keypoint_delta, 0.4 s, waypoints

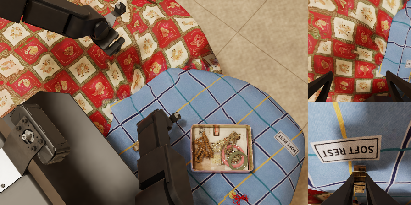R -22 1255 292, -24 97 -8, 58 7 -81, 18. L -148 1077 568, 14 98 14, 73 -1 -69, 89. Camera 1285, 0 95 32, 100 0 0

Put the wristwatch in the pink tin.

R555423479528506485504501511 L500500500503500497497500503
